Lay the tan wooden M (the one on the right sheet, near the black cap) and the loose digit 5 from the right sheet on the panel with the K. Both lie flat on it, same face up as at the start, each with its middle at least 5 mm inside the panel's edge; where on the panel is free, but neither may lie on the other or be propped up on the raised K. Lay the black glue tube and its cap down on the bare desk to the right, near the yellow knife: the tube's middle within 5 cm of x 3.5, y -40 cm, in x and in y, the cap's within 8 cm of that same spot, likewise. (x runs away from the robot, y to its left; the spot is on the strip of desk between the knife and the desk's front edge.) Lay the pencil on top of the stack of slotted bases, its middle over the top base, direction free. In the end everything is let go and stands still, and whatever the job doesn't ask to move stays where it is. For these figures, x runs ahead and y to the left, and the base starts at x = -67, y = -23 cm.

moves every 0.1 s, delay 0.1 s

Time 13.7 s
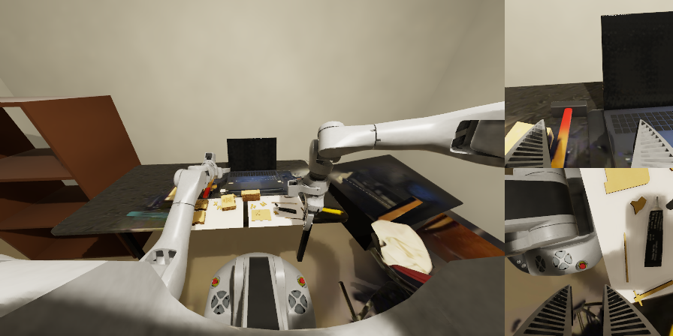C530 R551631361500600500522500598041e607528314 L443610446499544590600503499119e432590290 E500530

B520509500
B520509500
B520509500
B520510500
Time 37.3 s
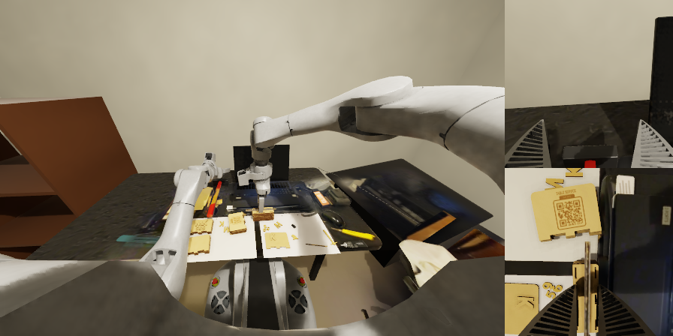C529 R509632376500600499493501600025e569524328 L449614442500544590600503498119e438593285 E500530

R498500501
R498500501
R498493500
R498486500
R506484489501501500500
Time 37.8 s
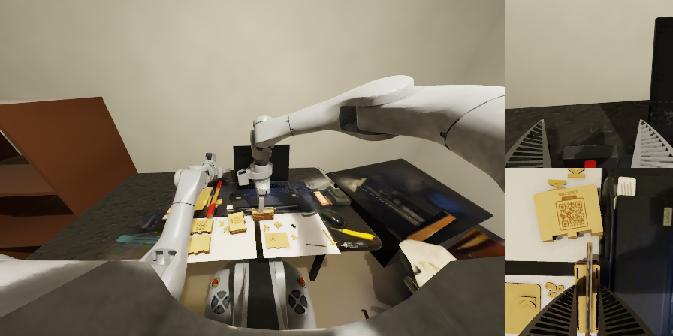C529 R509630375500600499493501600025e570523328 L449614442500544590600503498119e438593285 E500530

R512484478501503500500
R510490485
R511498485500503501500
R513503479500503501500
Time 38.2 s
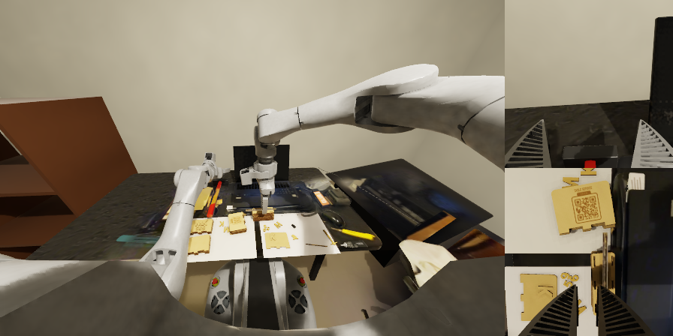C529 R513626368500600499497501600025e576520327 L449614442500544590600503498119e438593285 E500530

R515505477500503500500
R508503485
R503509494e504497499
R499514498500501501500e500498500
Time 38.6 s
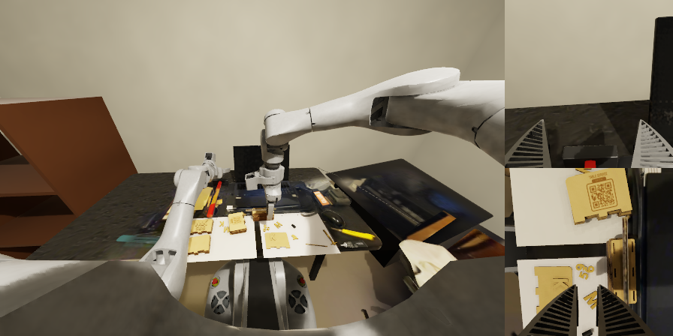C529 R518629361500600498500502600025e582521326 L449614442500544590600503498119e438593285 E500530

R498513502
R498511501
R499511498500501500500
R499510498
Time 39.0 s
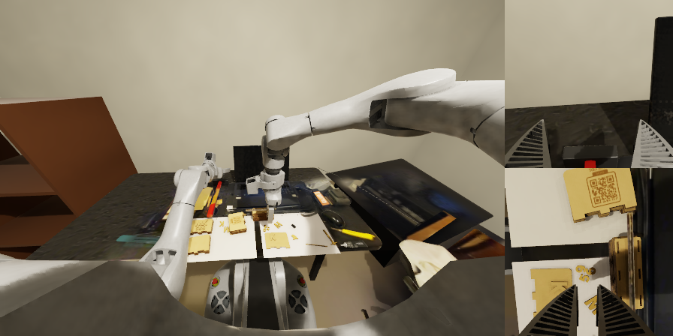C529 R518633361500600499501501600025e582522326 L449614442500544590600503498119e438593285 E500530

R499508498e497494500
R498507499e497492500
R496504505
R497504502
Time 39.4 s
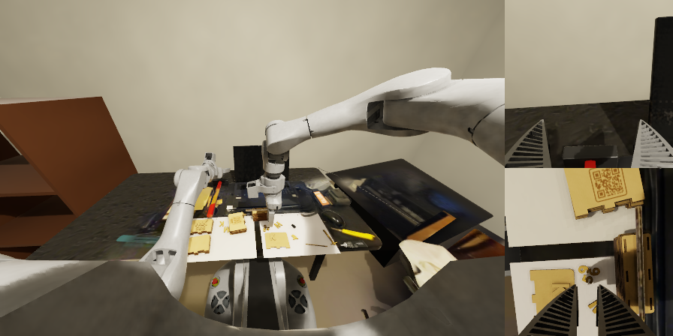C529 R519636360500600499502501600025e581522326 L449614442500544590600503498119e438593285 E500530

R498503500
R498503499
R498502499
R498502499
R498502499
R498502500
R498502500
R499501500
hold
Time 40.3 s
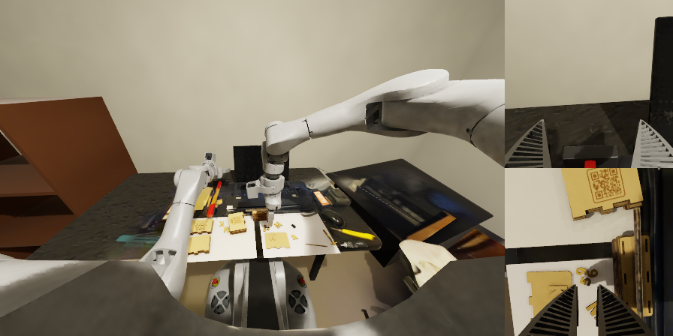C529 R518637361500600499502501600025e581522326 L449614442500544590600503498119e438593285 E500530

hold
R499506499
R500510499
R500511499500501500500
R500508500
R499507499e498497500
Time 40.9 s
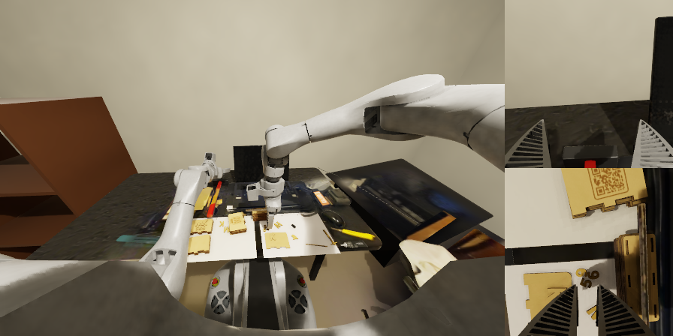C529 R519640360500600499502501600025e581524326 L449614442500544590600503498119e438593285 E500530

R499507500e498495500
R498504504
R498503503
R499503501
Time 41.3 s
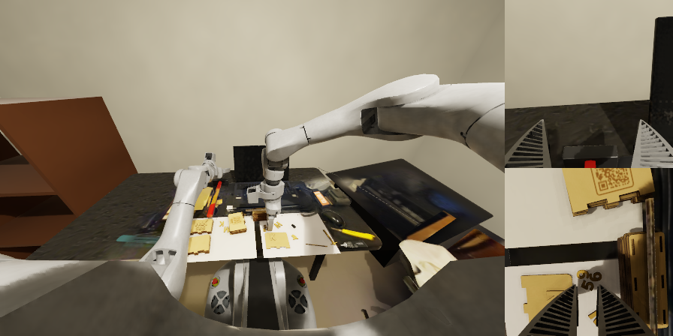C529 R519643360500600499503501600025e580524327 L449614442500544590600503498119e438593285 E500530

R499502500
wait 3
R500502500
R500503500
R500503500
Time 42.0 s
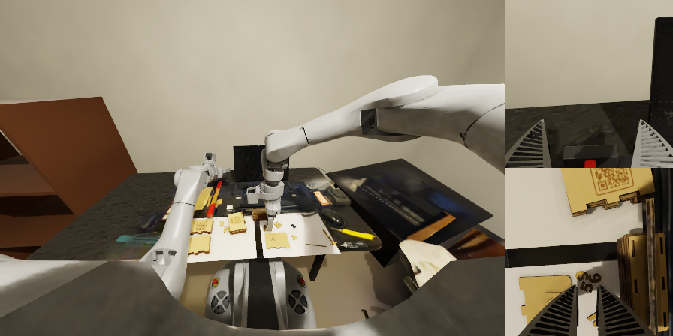C529 R518644360500600499503501600025e580524327 L449614442500544590600503498119e438593285 E500530

R500502501
R500502501
R501502500
R501502500e499494500
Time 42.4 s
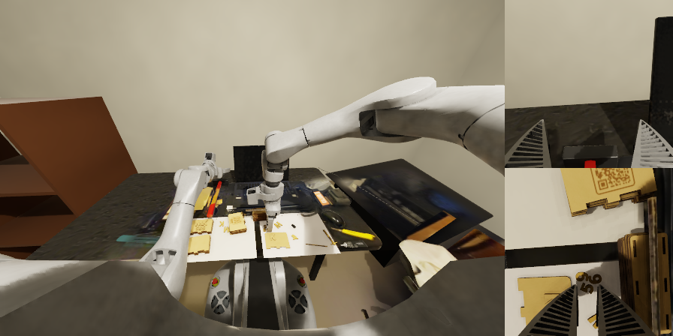C529 R518645360500600499503501600025e580524327 L449614442500544590600503498119e438593285 E500530

R500502501e499493500
hold
hold
hold
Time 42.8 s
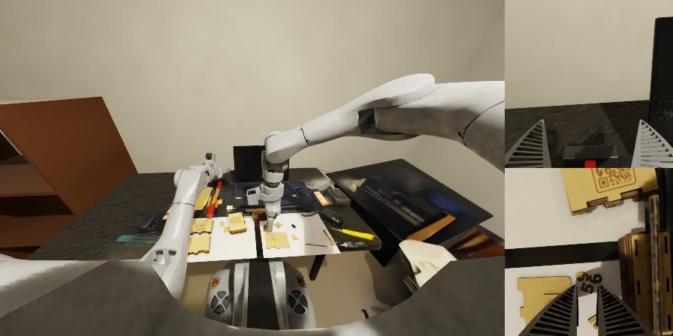C529 R519645360500600499503501600025e579523327 L449614442500544590600503498119e438593285 E500530

hold
R500501501501500500495
R500501501501500500495
R500500500500500500492
R500499500500500501492
R500499500500500501492
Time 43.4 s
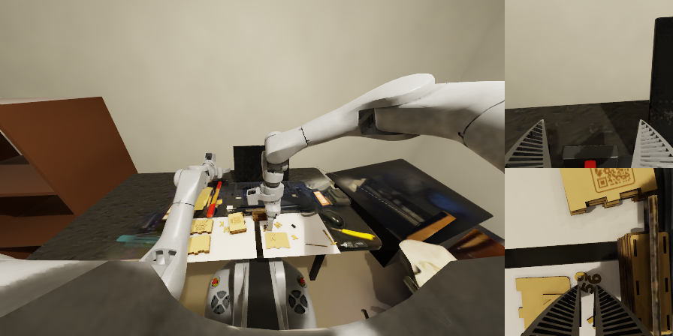C529 R518645360499600499503501600016e579523327 L449614442500544590600503498119e438593285 E500530

R501499500500500500493
R500500500500500500495
R501500501500500500495
R501499501500500500506
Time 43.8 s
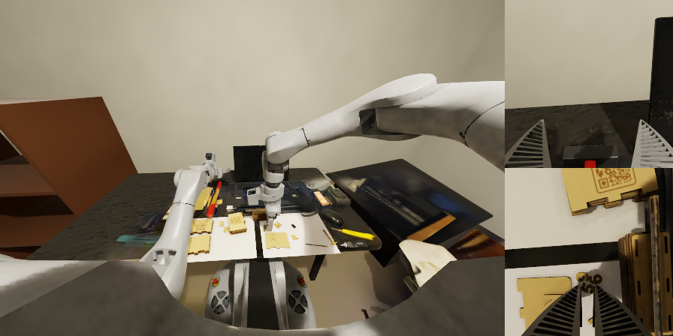C529 R518645360499600499503501600016e580523327 L449614442500544590600503498119e438593285 E500530

hold
hold
hold
R500496500
R500492500
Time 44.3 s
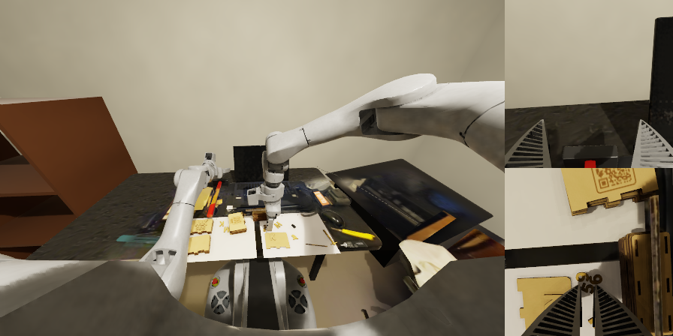C529 R518645360499600499503501600016e580523327 L449614442500544590600503498119e438593285 E500530

R500484501
R500479501
R499485502
R499493502
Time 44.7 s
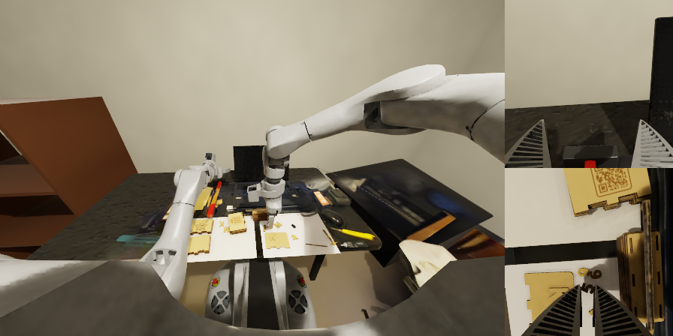C529 R519640360499600499503501600016e580520326 L449614442500544590600503498119e438593285 E500530

R499497500
R498497500
R498497500
R498497501
R498497501
R498497501
R498498501
R498498501
R498497501
R498498501
R498498501
R498498495501491500500
R497498489501483500500
R498498486500481500500
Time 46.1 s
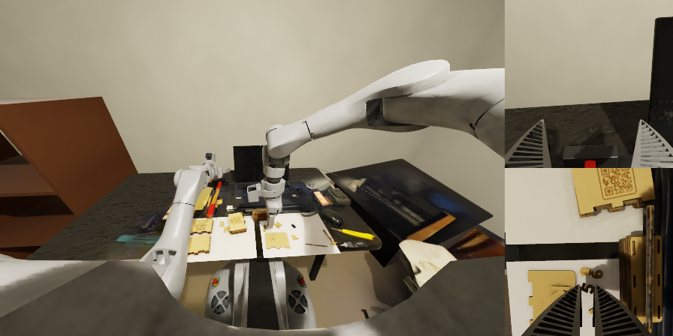C529 R519640358500600499494501600016e581518326 L449614442500544590600503498119e438593285 E500530

R497497487500481500500
R497497487500480501500
R497497487500480501500
R497497487501480500500
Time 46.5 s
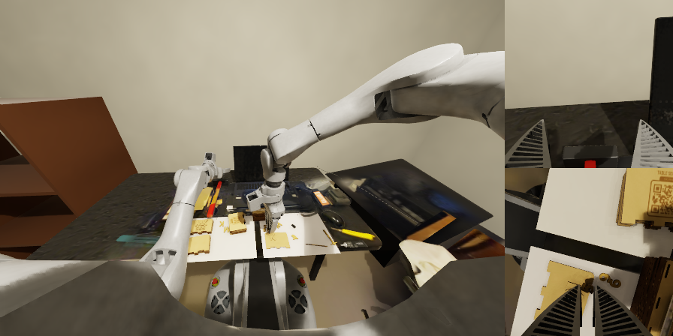C529 R518640352500600499467501594016e583513325 L449614442500544590600503498119e438593285 E500530

R497497487501480500500
R497498485500480500500e505493497
R498499486500480500500e505495498
R498502486500483501500
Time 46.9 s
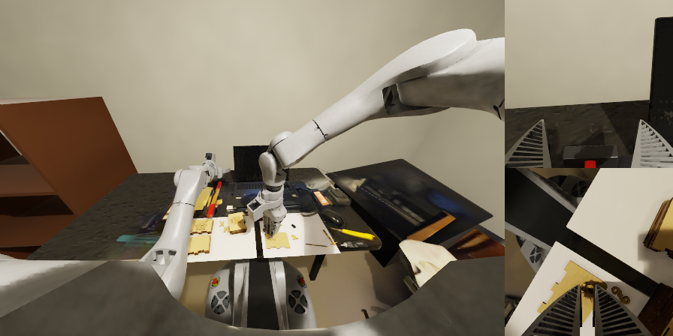C529 R517639346500600499438501579016e584509324 L449614442500544590600503498119e438593285 E500530

R498503489500487501500
R498502492500490500500
R499501496500494500500
R499502499
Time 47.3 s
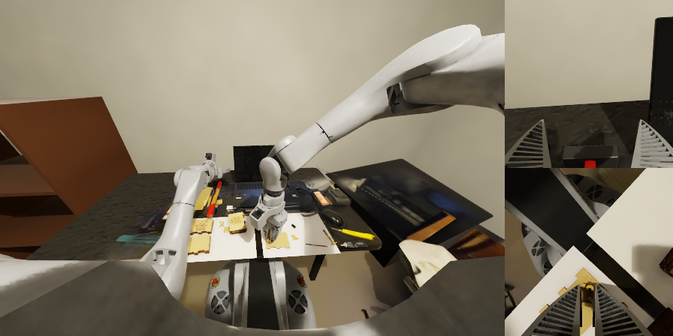C529 R517641342500600499428501569016e585508324 L449614442500544590600503498119e438593285 E500530

R500505500
R500507500
R499507500
R499505501
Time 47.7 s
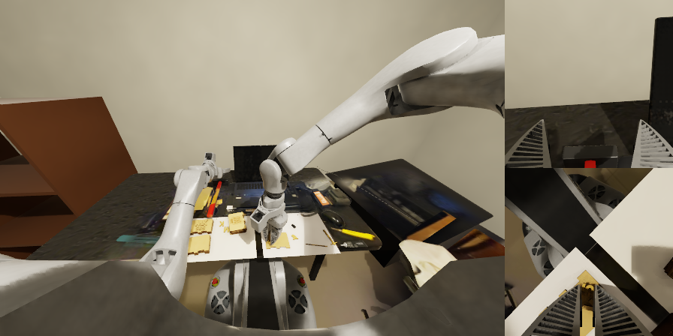C529 R517642342500600499427501569016e585508324 L449614442500544590600503498119e438593285 E500530

R500504501
R500503502
R500501502
hold
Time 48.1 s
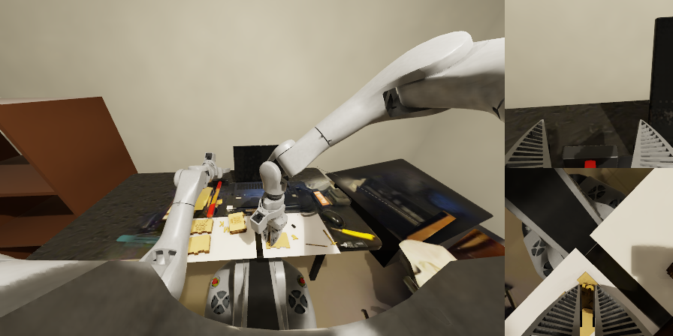C529 R517643342500600499427501569016e584509324 L449614442500544590600503498119e438593285 E500530

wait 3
R499501501501500500514
R499501501500500500509
hold
hold
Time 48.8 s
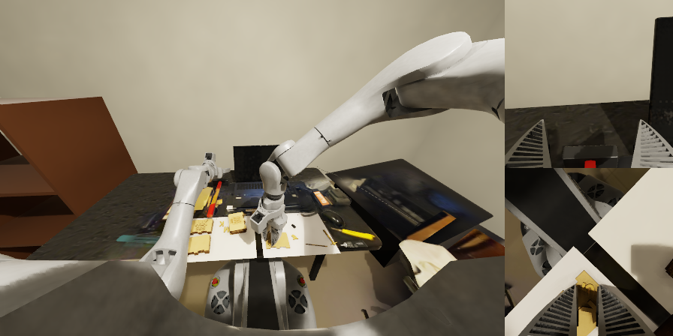C529 R517644342500600499427500569025e584509324 L449614442500544590600503498119e438593285 E500530

hold
hold
R500493499
R500486499
R508478507501504500500
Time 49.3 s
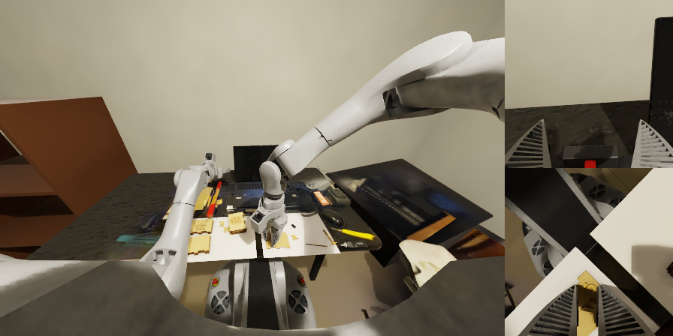C529 R518642342500600499427501568025e586508324 L449614442500544590600503498119e438593285 E500530

R515473513501507501500
R524481519501508501500
R530492521500509500500
R526496519500508500500
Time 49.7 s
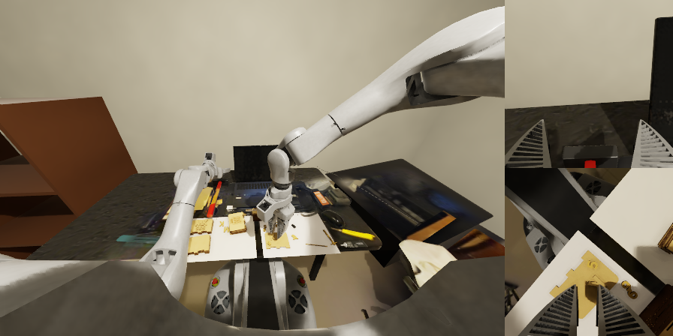C529 R527636347500600499434501575025e592504320 L449614442500544590600503498119e438593285 E500530

R526497520501507500500
R527498520500507500500
R525497519500507501500e518506492
R515498513501504501500e513506494
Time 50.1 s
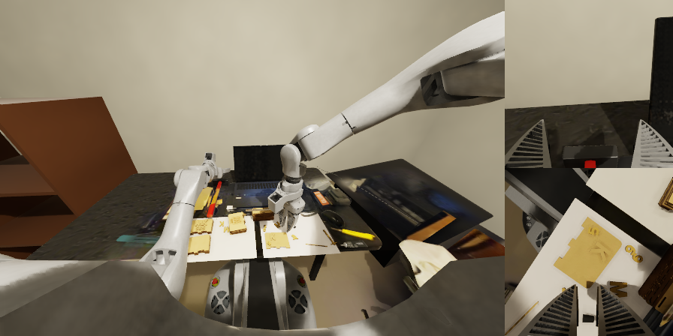C529 R536635354500600499441501581025e597505318 L449614442500544590600503498119e438593285 E500530

R512500508500504500500
R513500508500504500500
R513500508500503500500
R511499507500503500500
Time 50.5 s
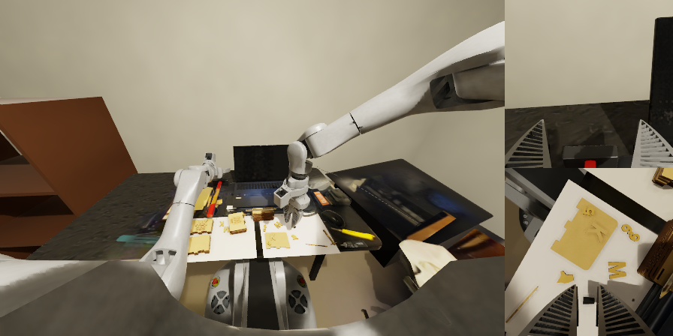C529 R541635358500600499445501583025e601506316 L449614442500544590600503498119e438593285 E500530

R509499506
R507499505
R506499505500502500500
R507498506
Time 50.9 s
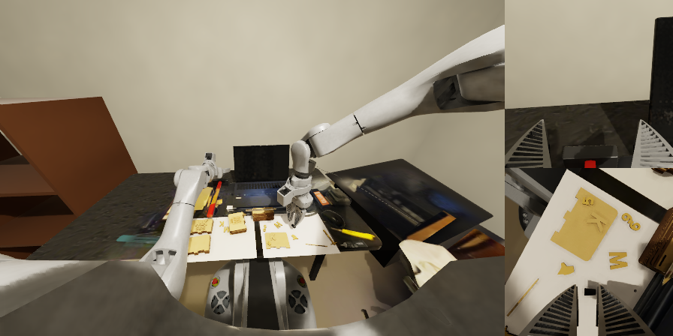C529 R544635360500600499447501585025e603506315 L449614442500544590600503498119e438593285 E500530

R507499505500502500500
R506499504
R504499503
R502499502
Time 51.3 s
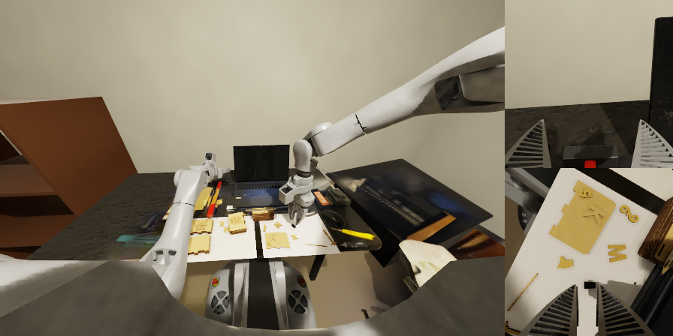C529 R546635361500600499448501586025e603507315 L449614442500544590600503498119e438593285 E500530

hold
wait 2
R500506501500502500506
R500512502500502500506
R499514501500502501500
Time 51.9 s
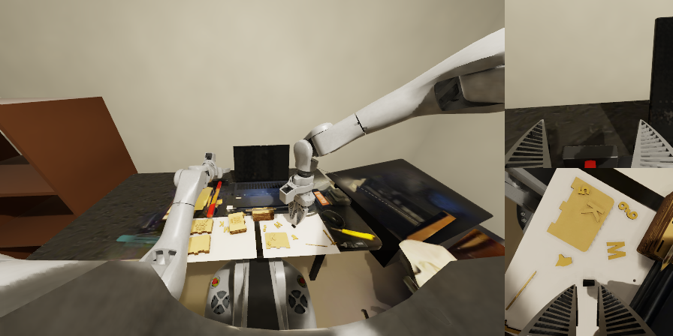C529 R547637362500600499450501586029e603508315 L449614442500544590600503498119e438593285 E500530

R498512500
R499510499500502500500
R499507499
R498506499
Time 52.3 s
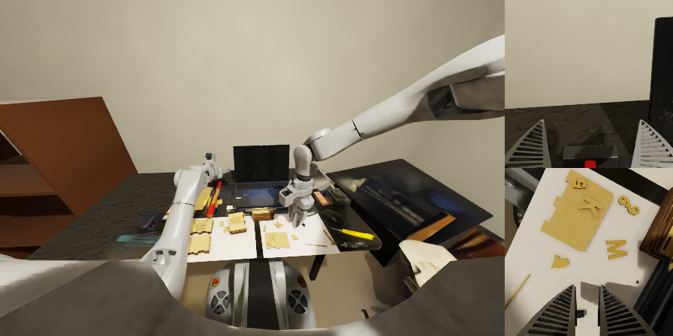C529 R547640362500600500451500587030e603510316 L449614442500544590600503498119e438593285 E500530

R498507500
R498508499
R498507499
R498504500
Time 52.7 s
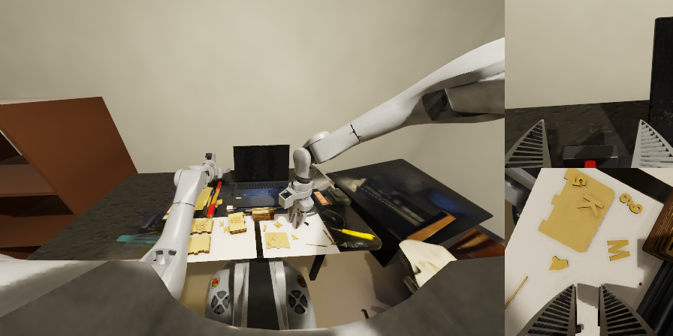C529 R547642362500600500452500588030e603511316 L449614442500544590600503498119e438593285 E500530

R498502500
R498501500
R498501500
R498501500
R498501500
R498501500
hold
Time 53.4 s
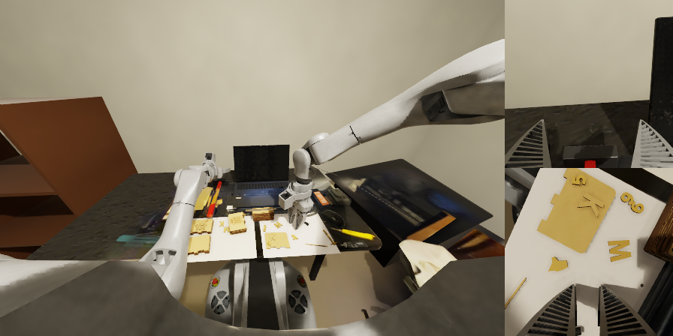C529 R547643362500600499452500588030e602511316 L449614442500544590600503498119e438593285 E500530

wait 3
R499492500
R499485500
R512478502500496500500
R525475505500492500500
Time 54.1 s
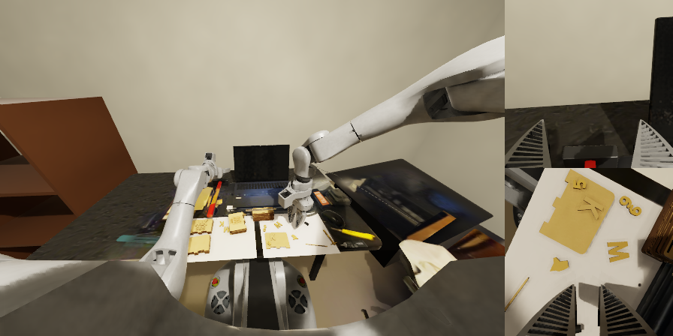C529 R548639362500600499450500586030e604510315 L449614442500544590600503498119e438593285 E500530

R528484505500492500500
R521493505500494501500
R517498503500496500500
R515499502
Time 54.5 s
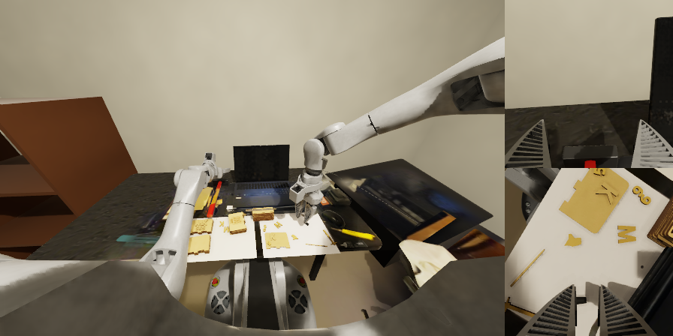C529 R556635364500600499442500581030e609507311 L449614442500544590600503498119e438593285 E500530

R513499501500498500500
R511499501
R510499501500498500500
R510499501
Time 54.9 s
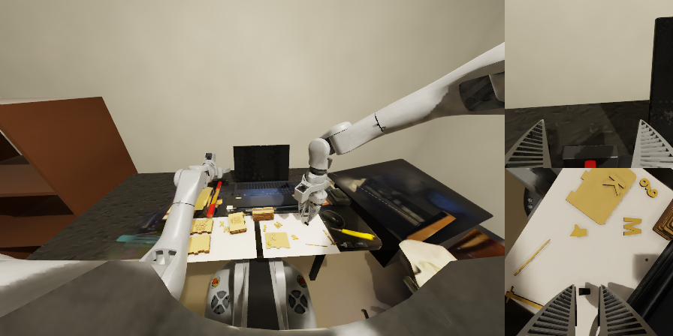C529 R560635365499600500439500580030e611506309 L449614442500544590600503498119e438593285 E500530

R510499500500498499500
R510500500
R507500500e505504497
R505500500e504505497
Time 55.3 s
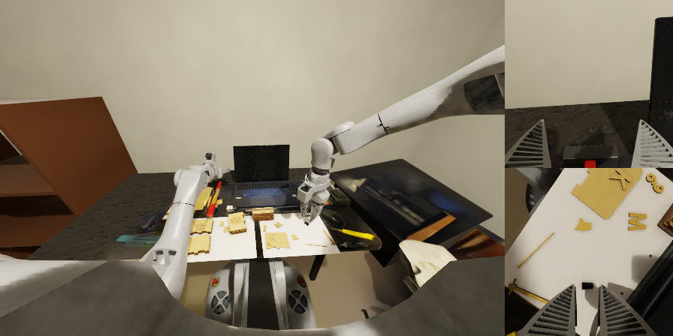C529 R563635365500600500438500578030e612507308 L449614442500544590600503498119e438593285 E500530

R502500499
R502500499
hold
hold
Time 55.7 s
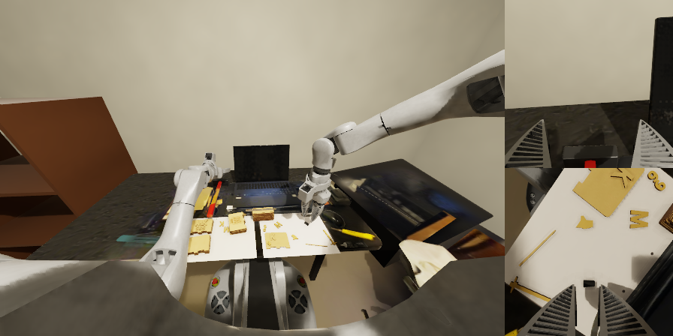C529 R563635365500600500438500579030e612508308 L449614442500544590600503498119e438593285 E500530

R501507500
R500512501
R499514502
R499512502
R500509501
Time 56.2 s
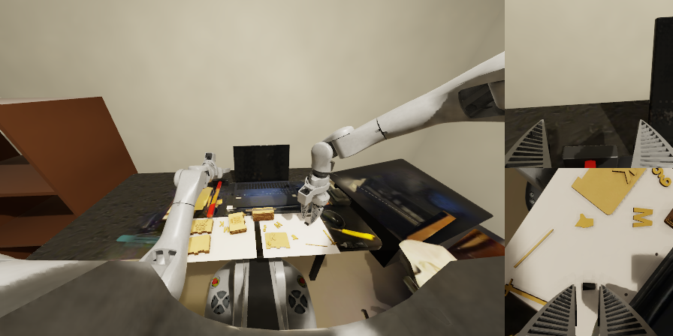C529 R563639365500600500438500579030e612510309 L449614442500544590600503498119e438593285 E500530

R500506501
R499506502
R499507502
R500507501
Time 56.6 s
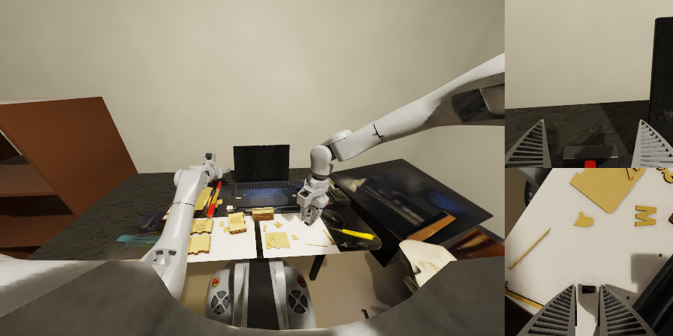C529 R563642365500600499438500579030e611511310 L449614442500544590600503498119e438593285 E500530

R500506501
R500504501
hold
hold
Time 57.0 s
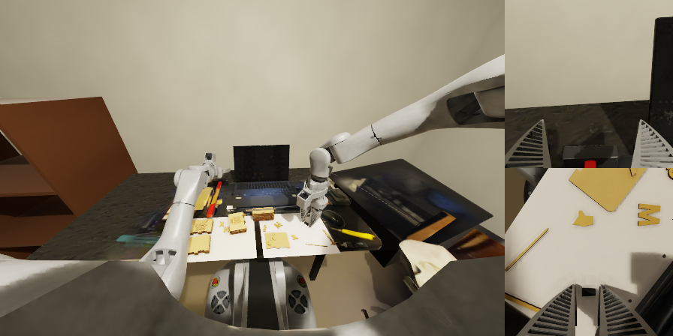C529 R563643365500600499438501579030e611512310 L449614442500544590600503498119e438593285 E500530

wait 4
R500500500499500500495
R500500500499500500495
R500500498500500501492
R499500497500500501492
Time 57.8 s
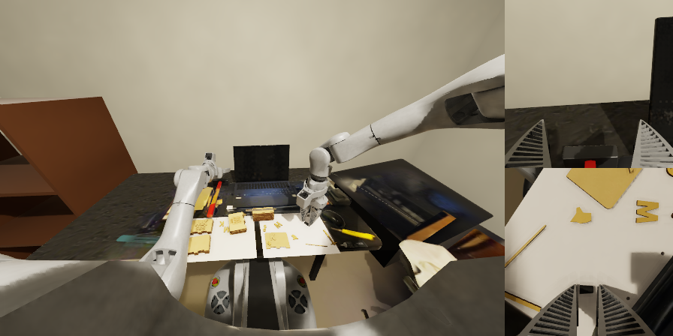C529 R563643366500600500438500579024e610512311 L449614442500544590600503498119e438593285 E500530

R500500498499500500492
R501500499499500500492
R500500498500500500493
R500500497500500500495
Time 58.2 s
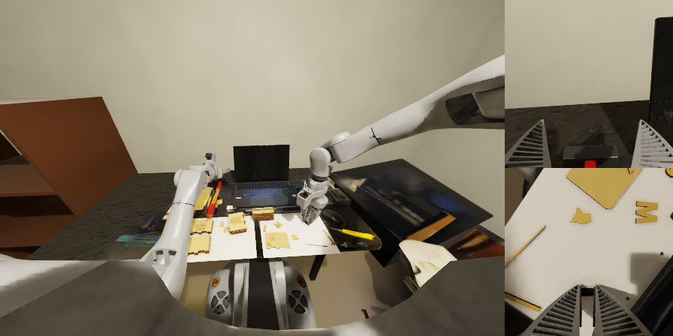C529 R563643366500600500438500579016e611512310 L449614442500544590600503498119e438593285 E500530

R501500498499500500495
R501496499499500500506
R501492498
R500484499
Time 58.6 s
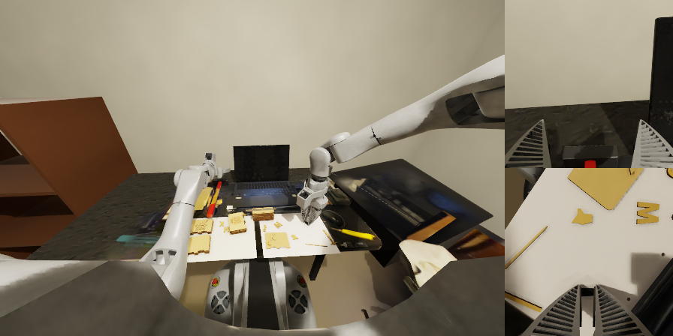C529 R563642366500600499438501578016e611512310 L449614442500544590600503498119e438593285 E500530

R499478498
R499484499
R499493499
R499498498
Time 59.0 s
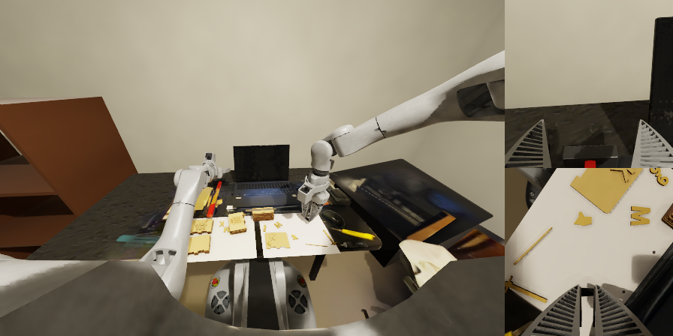C529 R563637366500600500438500578016e612509309 L449614442500544590600503498119e438593285 E500530

R499499497
R499499497
R499499497
R499499498
R499499498
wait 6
R513500492500505500500
R526500484500510500500
R529500485501512500500
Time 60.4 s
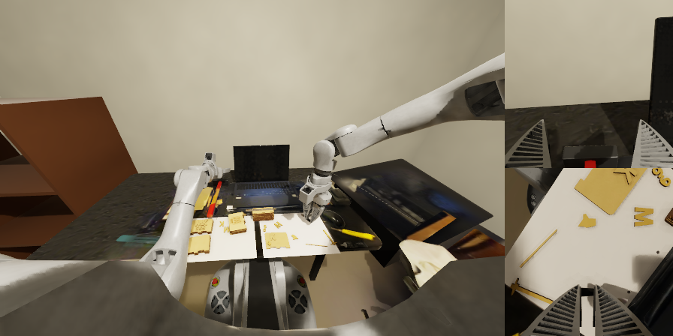C529 R568637362500600498443501582016e615509305 L449614442500544590600503498119e438593285 E500530

R528499486501512500500
R530499484501512500500
R528499486501511500500
R527499488501511500500
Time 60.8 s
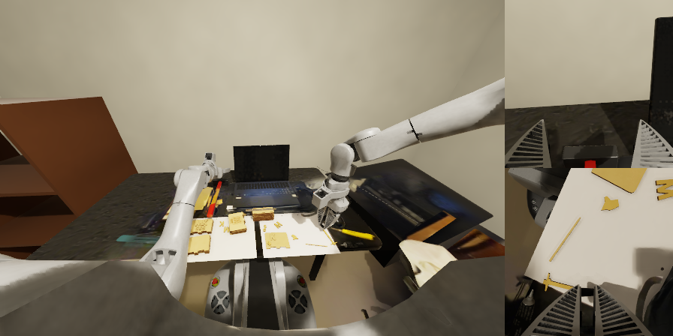C529 R577637355500600498455501589016e622508297 L449614442500544590600503498119e438593285 E500530

R526500489501510500500e518512473
R522500491501509500500e516515474
R516500492500507500500
R512504495501504500500
